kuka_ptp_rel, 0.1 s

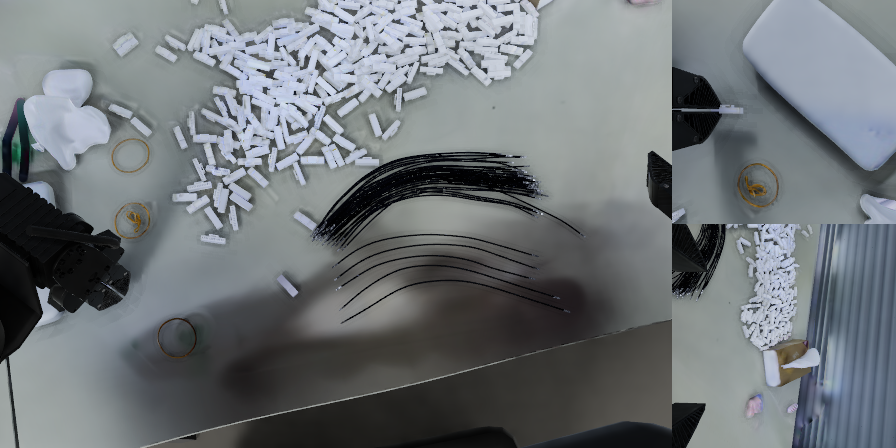R joints 25 -12 -32 -155 -3 71 41, 375 -338 213, 79 19 -58, 25 -97 2, 108. L joints -56 63 -87 -116 154 -11 70, 351 248 30, 1 0 -100, 71 -70 0, 4. Camera 151 29 842, 28 -4 -96, -15 -99 0

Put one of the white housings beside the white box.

L: PTP_REL {A1 0.30, A2 -0.35, A3 -0.23, A4 0.64, A5 -0.32, A6 -0.03, A7 -0.49}
L: GRIP(0.0)
